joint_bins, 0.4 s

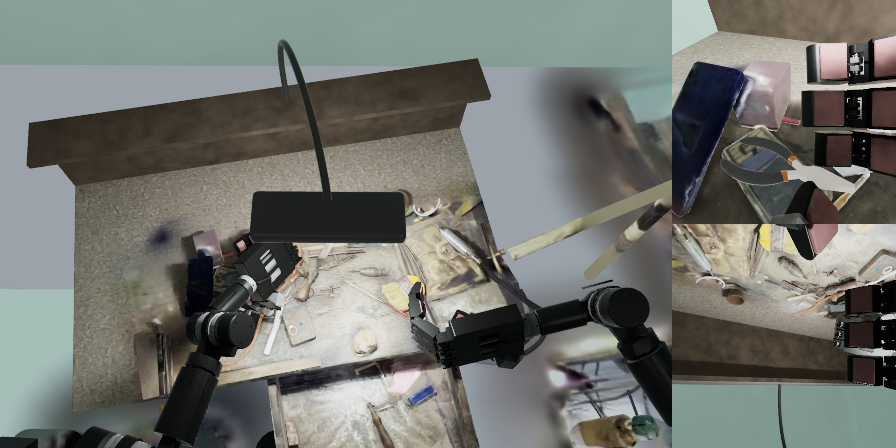R joints 136 -54 -133 -88 -51 -73 38, 420 -192 249, -2 42 -91, 36 85 39, 62, tips -26 91 162, -22 155 181, -26 177 156, -24 196 129. L joints 60 97 106 55 142 24 91, 586 241 58, 0 -25 -97, -99 -13 3, 15, tips -21 -99 155, -33 -123 142, -40 -130 108, -40 -150 84. Camera 42 24 1452, 43 1 -90, 1 -100 -1

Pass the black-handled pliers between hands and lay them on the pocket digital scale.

128 128 128 128 128 128 128 133 128 128 128 128 128 128 128 128 128 128 128 128 127 127 130 125 124 126 130 29 128 128 128 128 128 128 128 128 128 128 128 128
